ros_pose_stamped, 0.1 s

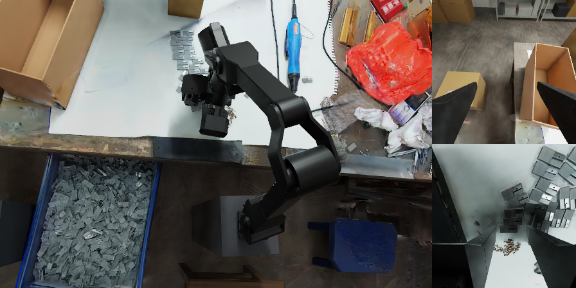R 287 -225 24, -2 -1 -100, 99 -17 -2, 42. L 350 307 291, 77 0 -64, -1 -100 -1, 85. Camera 16 -80 803, 22 -18 -96, -3 -98 18
right_pose: {position: {x: 0.2867, y: -0.2253, z: 0.0242}, orientation: {x: -0.764, y: -0.645, z: 0.013, w: 0.002}}
right_gripper: {position: 0.0422}
left_pose: {position: {x: 0.3505, y: 0.3073, z: 0.2913}, orientation: {x: -0.905, y: 0.009, z: -0.426, w: 0.003}}
left_gripper: {position: 0.0854}

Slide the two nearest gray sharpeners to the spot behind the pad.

right_pose: {position: {x: 0.2865, y: -0.2253, z: 0.0126}, orientation: {x: -0.762, y: -0.648, z: 0.013, w: 0.002}}
right_gripper: {position: 0.0417}
left_pose: {position: {x: 0.3505, y: 0.3073, z: 0.2914}, orientation: {x: -0.904, y: 0.009, z: -0.426, w: 0.003}}
